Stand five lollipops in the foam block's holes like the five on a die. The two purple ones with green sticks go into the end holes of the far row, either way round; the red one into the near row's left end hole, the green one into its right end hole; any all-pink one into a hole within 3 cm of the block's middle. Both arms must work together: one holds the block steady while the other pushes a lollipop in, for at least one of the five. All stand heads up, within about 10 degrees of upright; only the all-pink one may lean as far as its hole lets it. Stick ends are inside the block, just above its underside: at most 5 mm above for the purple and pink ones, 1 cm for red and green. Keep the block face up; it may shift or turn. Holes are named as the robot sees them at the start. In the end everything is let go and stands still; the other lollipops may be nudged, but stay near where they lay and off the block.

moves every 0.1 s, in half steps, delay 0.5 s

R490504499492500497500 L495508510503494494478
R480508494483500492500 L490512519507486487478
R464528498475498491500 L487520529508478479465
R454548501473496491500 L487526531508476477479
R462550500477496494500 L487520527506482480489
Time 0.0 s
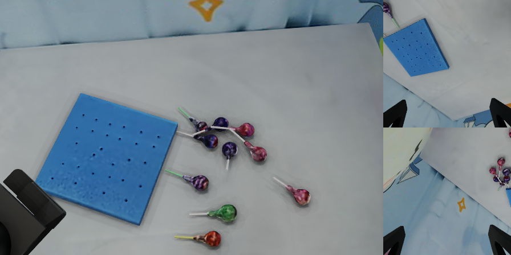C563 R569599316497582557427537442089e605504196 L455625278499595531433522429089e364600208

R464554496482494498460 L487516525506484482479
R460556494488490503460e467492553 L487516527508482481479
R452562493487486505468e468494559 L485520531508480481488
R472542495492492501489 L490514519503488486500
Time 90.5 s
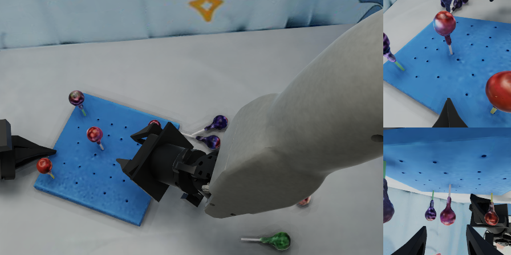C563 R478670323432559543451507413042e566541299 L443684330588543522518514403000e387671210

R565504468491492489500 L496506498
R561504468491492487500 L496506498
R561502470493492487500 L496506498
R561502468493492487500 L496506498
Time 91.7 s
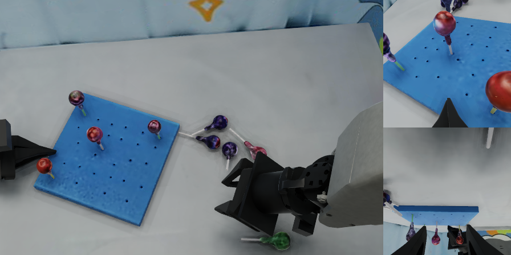C563 R518674304444581518469500405042e583527287 L443684330588543522518514403000e387671210

R528506485499496492500 L496506498
R528510485501496492500 L496506498
R528510483501496492500 L496506498
R522510484501498494500 L496506500
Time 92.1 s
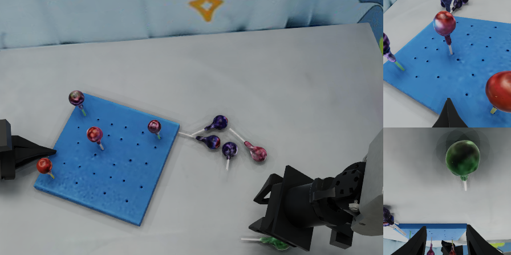C563 R529676297451586512472497404042e584524284 L443684330588543522518514403000e387671210

R515506489 L496506500
R515506491500498496500e508502501 L496506498
R513506491 L496506498
R513504491498498496500 L496504500
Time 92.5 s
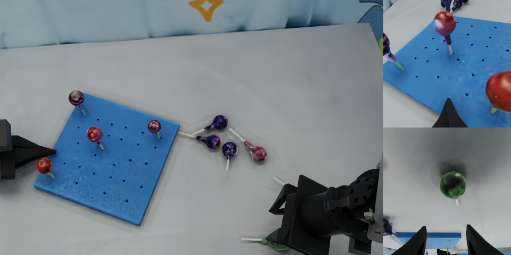C563 R535677294455589510475498403042e584523282 L443684330588543522518514403000e387671210

R515504491 L496506498
R511504493 L496506498
R507504495 L496506498
L496506498
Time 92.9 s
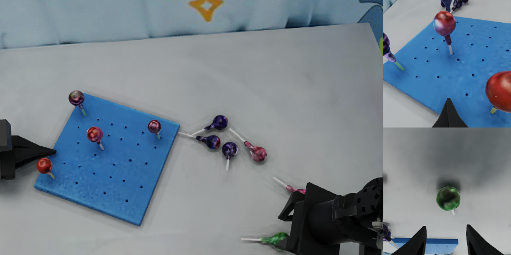C563 R537678293457590510476500403042e583523282 L443684330588543522518514403000e387671210

L496506498
L496506498
L496504500
L496506500
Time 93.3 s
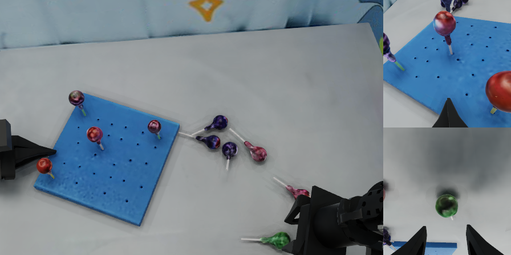C563 R540679291459591509476499403042e584523282 L443684330588543522518514403000e387671210

L496506498
L496506498
R498512502500498498500 L496506498
R496522504 L496506498
R496520500 L496506498
R496518502 L496506498
R496518502500498500500e510520521 L496506498
R496518504e512520521 L496506498
R496512500 L496506498
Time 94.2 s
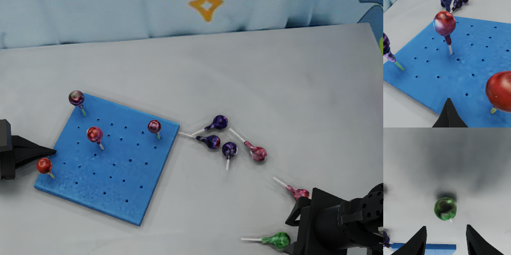C563 R540681291460591509477499403042e583524284 L443684330588543522518514403000e387671210

R498510500 L496506498
R496512502 L496506498
R496514504 L496504500
R496516502 L496506498
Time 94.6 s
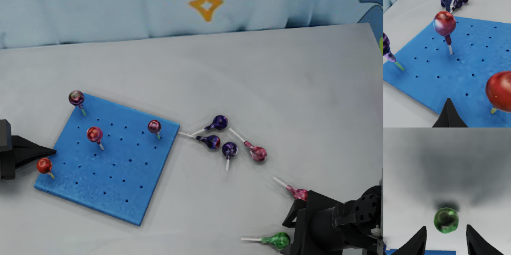C563 R539685291459591509478499402042e582528288 L443684330588543522518514403000e387671210

R498510500500498500472 L496506498
R498502502500498500472 L496506498
R498500502500500500484 L496506500
R498500504502500500488 L496506500
